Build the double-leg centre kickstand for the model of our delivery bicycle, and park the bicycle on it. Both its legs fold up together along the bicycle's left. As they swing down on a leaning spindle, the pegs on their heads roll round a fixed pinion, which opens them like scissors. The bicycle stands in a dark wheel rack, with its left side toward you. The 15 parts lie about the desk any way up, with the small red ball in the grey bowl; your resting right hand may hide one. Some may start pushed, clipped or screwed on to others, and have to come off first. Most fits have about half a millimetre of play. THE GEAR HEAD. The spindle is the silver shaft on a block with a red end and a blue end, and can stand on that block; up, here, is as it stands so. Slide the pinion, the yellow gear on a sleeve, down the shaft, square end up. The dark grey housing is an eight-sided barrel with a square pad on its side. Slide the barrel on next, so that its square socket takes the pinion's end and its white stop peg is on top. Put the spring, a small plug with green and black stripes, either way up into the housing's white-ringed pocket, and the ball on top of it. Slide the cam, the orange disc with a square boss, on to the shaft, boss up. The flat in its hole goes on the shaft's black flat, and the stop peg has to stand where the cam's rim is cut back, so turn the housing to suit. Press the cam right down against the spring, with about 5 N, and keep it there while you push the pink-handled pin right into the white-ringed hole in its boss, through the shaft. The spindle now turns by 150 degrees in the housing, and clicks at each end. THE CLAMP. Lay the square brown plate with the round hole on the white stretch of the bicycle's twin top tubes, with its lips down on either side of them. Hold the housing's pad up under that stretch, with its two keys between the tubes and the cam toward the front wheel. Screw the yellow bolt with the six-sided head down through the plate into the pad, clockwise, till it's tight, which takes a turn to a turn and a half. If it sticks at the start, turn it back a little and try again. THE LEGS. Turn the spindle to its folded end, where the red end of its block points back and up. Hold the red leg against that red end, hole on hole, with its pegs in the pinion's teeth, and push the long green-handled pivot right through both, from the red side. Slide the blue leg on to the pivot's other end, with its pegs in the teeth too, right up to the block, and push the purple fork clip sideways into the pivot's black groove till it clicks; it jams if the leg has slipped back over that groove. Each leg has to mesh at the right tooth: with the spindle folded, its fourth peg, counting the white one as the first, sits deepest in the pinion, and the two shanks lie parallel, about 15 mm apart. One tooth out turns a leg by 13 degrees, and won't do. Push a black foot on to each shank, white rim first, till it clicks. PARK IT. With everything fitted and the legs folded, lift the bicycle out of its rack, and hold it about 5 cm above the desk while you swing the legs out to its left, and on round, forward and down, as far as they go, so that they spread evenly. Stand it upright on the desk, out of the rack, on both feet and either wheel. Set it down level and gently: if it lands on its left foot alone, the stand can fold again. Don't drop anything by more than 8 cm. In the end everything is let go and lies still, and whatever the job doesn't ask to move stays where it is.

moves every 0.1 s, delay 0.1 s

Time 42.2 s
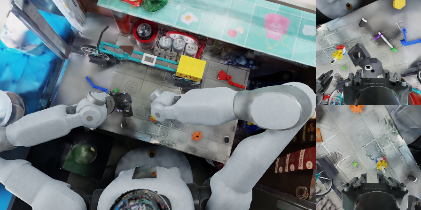C580 R501766297491599514425503434027e570631277 L467761306525592531418503557051e360689252

R518520507507516505500e519520509 L516499489501507502490
R518527505506515506500e518527515 L521501488501506501490
R517530505506516506500 L524503488501505500490e515485521
R518530504506515505505 L528505486e521482528
